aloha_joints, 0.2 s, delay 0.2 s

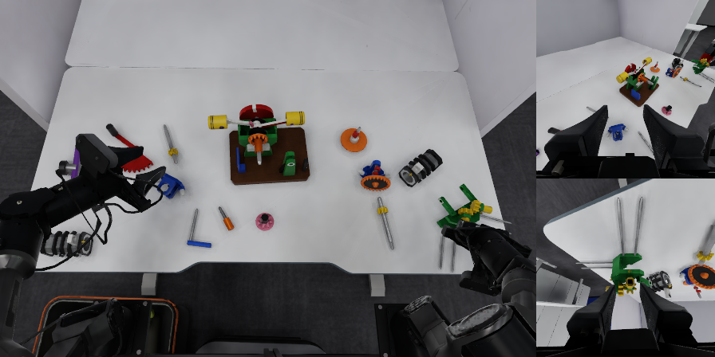R joints -57 70 -18 68 26 79, 204 -457 97, 60 -19 -77, 27 96 -2, 39. L joints 21 65 -33 -74 53 104, 286 226 236, 66 -58 -48, -66 -75 0, 57. Camera -1 3 849, 39 -1 -92, 1 -100 2
[0.374, 1.131, -0.571, -1.289, 0.924, 1.819, 0.57, -0.991, 1.217, -0.321, 1.182, 0.448, 1.370, 0.39]

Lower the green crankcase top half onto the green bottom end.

[0.374, 1.131, -0.571, -1.289, 0.924, 1.819, 0.58, -0.991, 1.225, -0.329, 1.172, 0.474, 1.390, 0.41]
